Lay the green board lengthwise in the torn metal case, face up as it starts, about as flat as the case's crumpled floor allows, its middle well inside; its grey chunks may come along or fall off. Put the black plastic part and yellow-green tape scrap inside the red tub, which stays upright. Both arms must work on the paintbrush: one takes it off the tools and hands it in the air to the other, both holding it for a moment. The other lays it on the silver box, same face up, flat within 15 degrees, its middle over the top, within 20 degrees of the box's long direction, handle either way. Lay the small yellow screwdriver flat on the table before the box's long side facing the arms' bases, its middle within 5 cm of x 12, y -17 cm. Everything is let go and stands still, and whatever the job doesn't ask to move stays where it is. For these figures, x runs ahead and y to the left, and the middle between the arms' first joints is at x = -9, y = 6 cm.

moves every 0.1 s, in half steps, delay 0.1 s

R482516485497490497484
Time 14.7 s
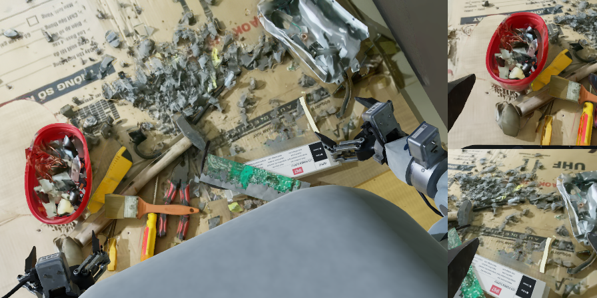C575 R549746333445558560574501567102e631652225 L428745277478559578596500527102e463668137

R464534473496482494484
R440560453494470489489
R421578436491460485500
R413582430490456484500
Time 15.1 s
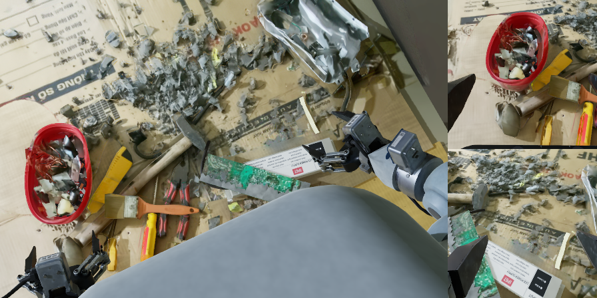C575 R540754326440563549562498578087e631655231 L428745277478559578596500527102e463668137

R412584432490456484500
R423572443491462487500
R434562453492468490500
R453544468495478491500
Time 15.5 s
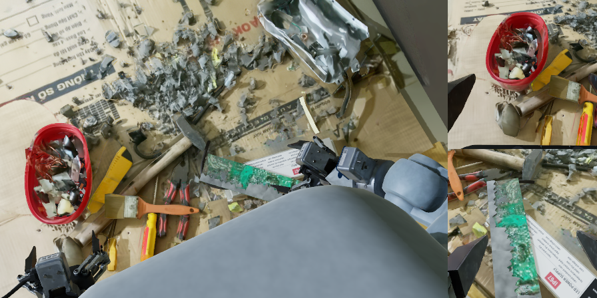C575 R524770313436573526537499593087e629664244 L428745277478559578596500527102e463668137

R468530479498486495500
R483514488498492499500
R495506496
hold
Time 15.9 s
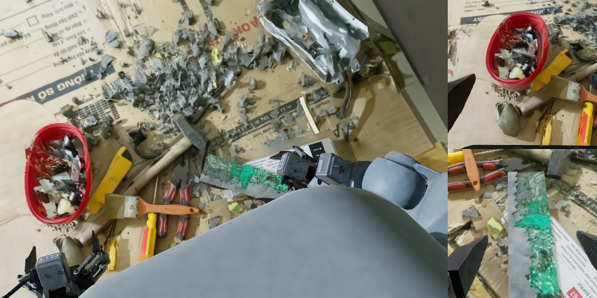C575 R519775309437575519528500596087e626669248 L428745277478559578596500527102e463668137

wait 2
R490520502
R482540505
R478550505
R480552506
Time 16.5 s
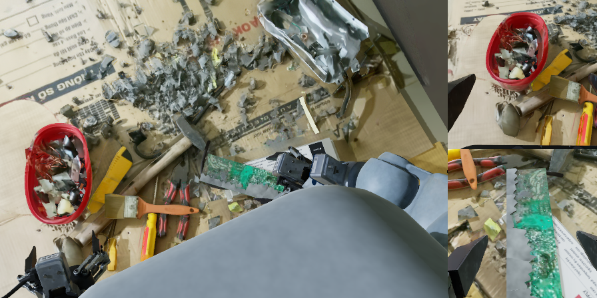C575 R517780309436575519528500596087e623672249 L428745277478559578596500527102e463668137

R487544505
R493536501
R497530501
R498528499
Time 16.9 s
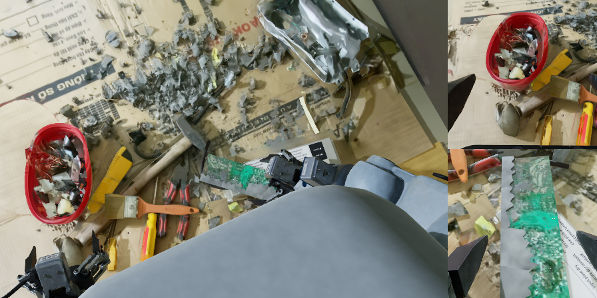C575 R514788310436575519528500596087e619678250 L428745277478559578596500527102e463668137

R500516500500500500461
R500506500500500500461
R498500499500500500471
R498500499500500500487
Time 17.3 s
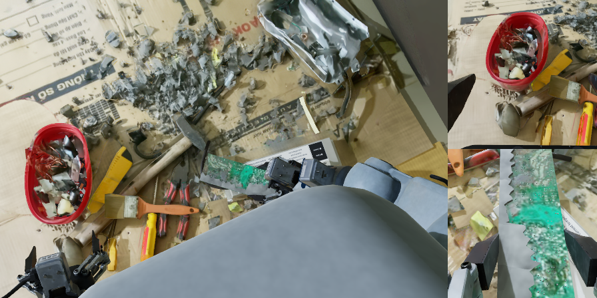C575 R514790310436575519528500596062e617679250 L428745277478559578596500527102e463668137

R498500499500500500487
R500500500500500500487
R500482500
R500464500
R499442502
R499434502
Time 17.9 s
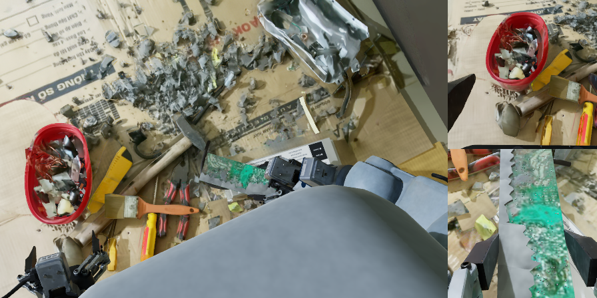C575 R514786310437575518528500596062e619678249 L428745277478559578596500527102e463668137

R497444501
R497460501
R499478502
R501490503
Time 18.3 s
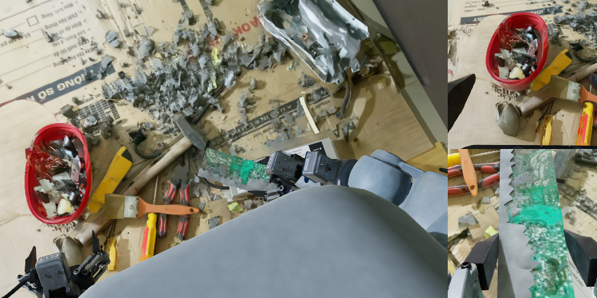C575 R514778310437575518528500596062e623674249 L428745277478559578596500527102e463668137

R502496501
hold
hold
hold
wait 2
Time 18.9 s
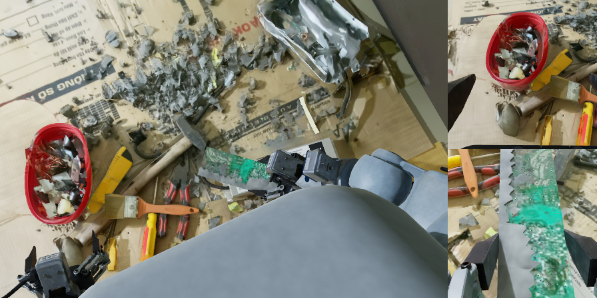C575 R514777310436575519528500596062e623673249 L428745277478559578596500527102e463668137

hold
R510500522501504498490
R519502546501508498490
R532504585503514497490
R543506609503518497490
R550504623505520498490
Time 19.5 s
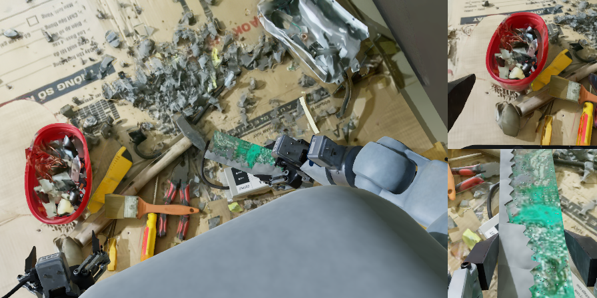C575 R518777321439576523535499594062e622674251 L428745277478559578596500527102e463668137

R551504626505520498490
R551506626503520497490
R550504628503522497490
R549504630505522498490
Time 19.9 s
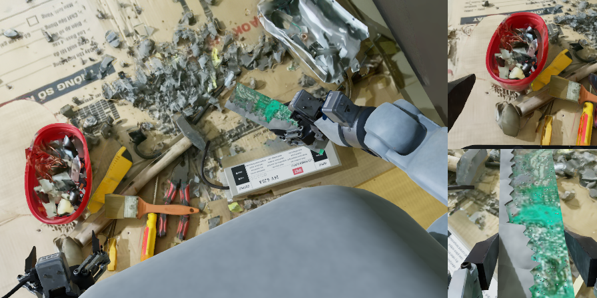C575 R528778345444576533547496588062e619678257 L428745277478559578596500527102e463668137

R548504627505522498490
R551504626503522497490
R551504626503520497490
R550504628505520498490
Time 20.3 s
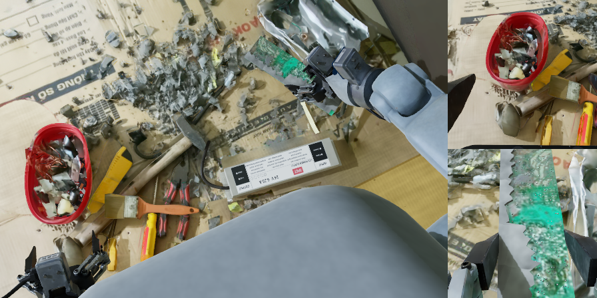C575 R538779369451576543559493580062e613682265 L428745277478559578596500527102e463668137

R550504628505522498490
R546504617503520497490
R543504609503518497490
R532510585503514499490
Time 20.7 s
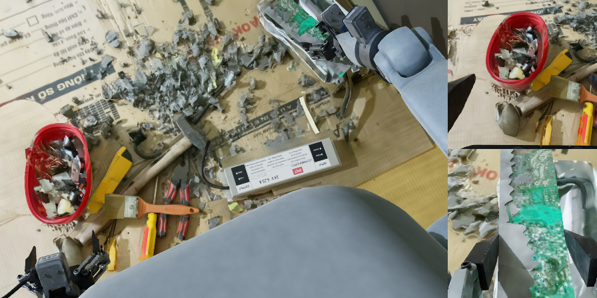C575 R548779393459575552570489571062e605686276 L428745277478559578596500527102e463668137

R522516563503512499490
R512536532501506498490
R503552512
R500552500
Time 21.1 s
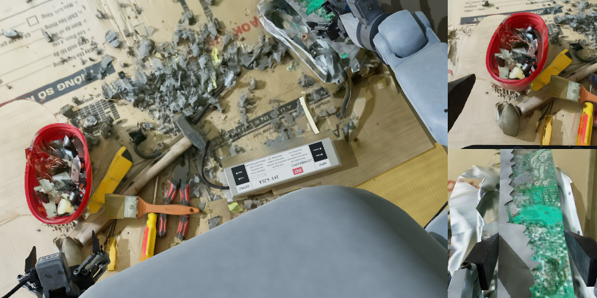C575 R552783404463574556574487566062e599688283 L428745277478559578596500527102e463668137

R499540497
R497518501500500500521
R497508501499500502521
R497502501500500500517
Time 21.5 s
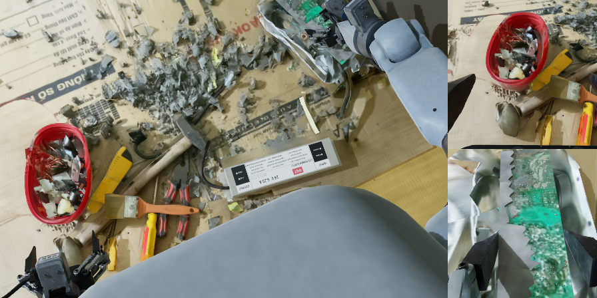C575 R552789404463575556574487566070e595689285 L428745277478559578596500527102e463668137

R498502499500500500506
R495502498
R495504498
R496502498
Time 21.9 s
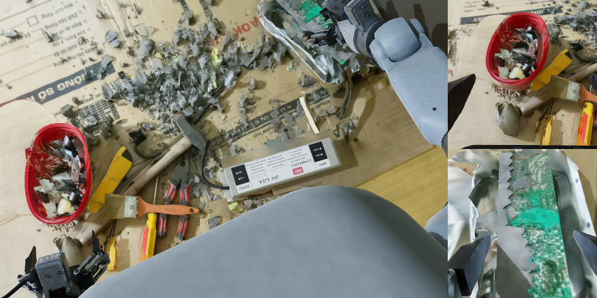C575 R552789405463575556574487566082e595689285 L428745277478559578596500527102e463668137

hold
hold
hold
R499478497 L507520494494504499460
R499454497 L515540487488508497460
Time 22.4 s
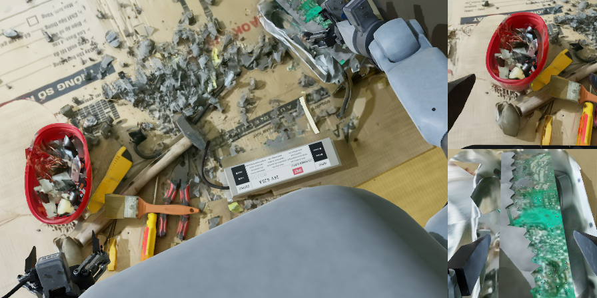C575 R551789404463575555574488566082e596689285 L428746277478560577596500527097e462668138

R490430482501496503500 L523572478480514495460
R479424464502494505500 L530594472476518496468
R460442427500488509468 L532604468471520496480e445522519
R448460402501484512468 L533604466471522496490e445526524
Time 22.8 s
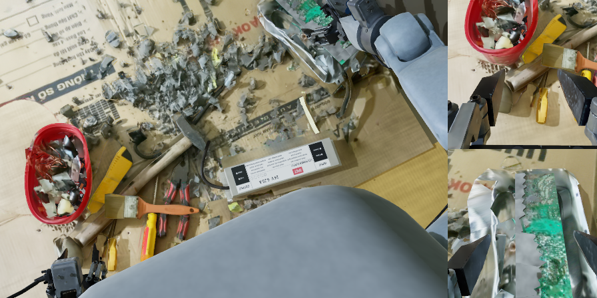C575 R548777399460574554573490568078e603686278 L433760272488571569599500517047e456671139

R443472384501482512477 L529586476477518496500
R443472384501482512493 L523574478479514497500
R444472387501482513500 L517552486486510498500
R445472389501484513500 L509536491492508499500
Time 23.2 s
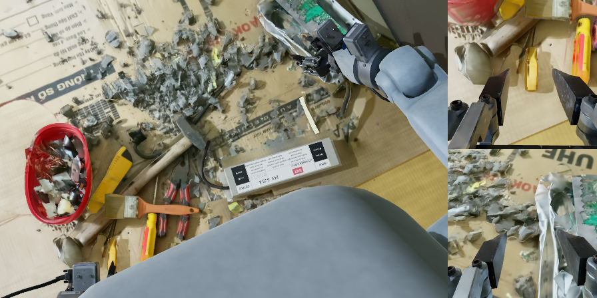C575 R537771377447569549564495576051e612683265 L439777267497582558600500505041e449675144

R453478404500486511500 L504518495496504498500
R461480421500488509500 L499506497
R474484446502492505500
R482488461500494504500 Le484498502
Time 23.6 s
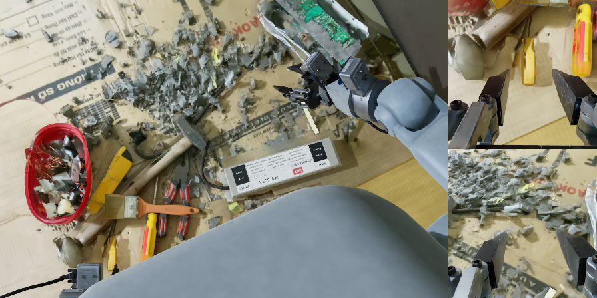C575 R528768359438565544557499582051e616680256 L439780266499583556600499503041e447676145

R493492481 Le484498502
R500496496
R501496503
R501496503
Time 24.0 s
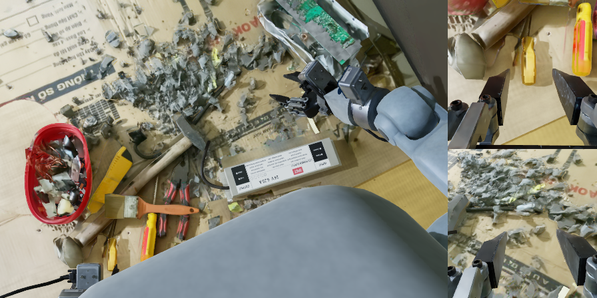C575 R527767355436564542556500583051e617679254 L439780266499583556600499503041e446676145

R501496503
R501496503
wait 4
L500520511
L500538524
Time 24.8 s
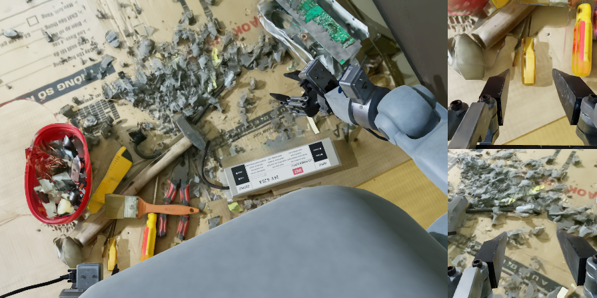C575 R527766356436564543556500583051e617679254 L439780267499583556600499503041e445677146

L501552527
L502554525
L502548516
L501540507
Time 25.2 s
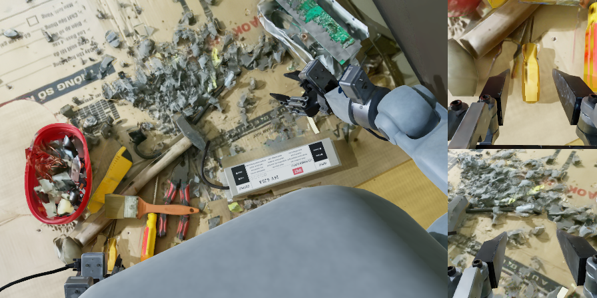C575 R527766356436564543556500583051e617679254 L439789272499583556600499503041e446683152

L503534499
L502532496
L503520497498500499467
L503510497498500499467
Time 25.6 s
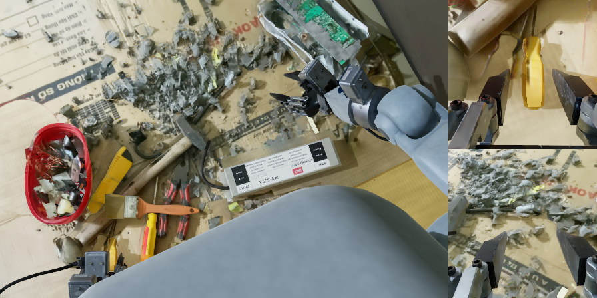C575 R527766356436564543556500583051e617679254 L439795273499583556600499503036e446685155

L503504499498500499477
L503504497498500499489
L503504497500500500489
L503504497500500500489
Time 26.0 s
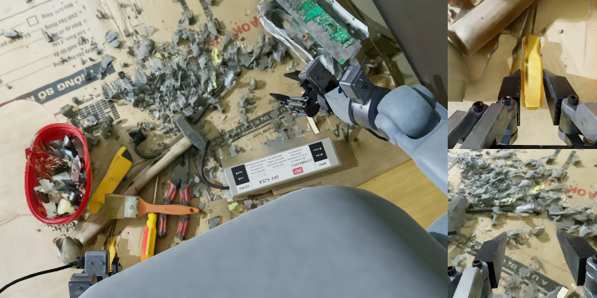C575 R527766356436564543556500583051e617679254 L439795273499583556600499503021e446685155

L509502491
L515502482
L519498478
L519496478
